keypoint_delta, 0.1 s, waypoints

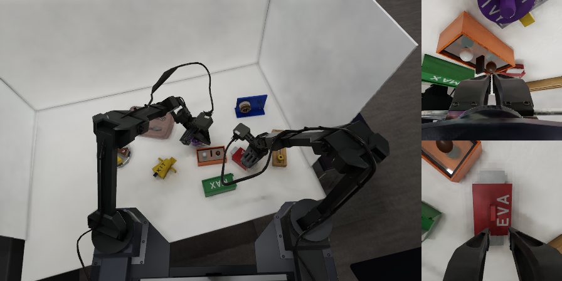R 151 878 396, -14 97 18, 67 -4 74, 21. L -21 860 451, 57 75 -35, 55 -2 84, 0. Camera 942, -1 88 47, 100 1 0

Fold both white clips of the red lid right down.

R531502462496499512500493520 L557500510489500478483500482
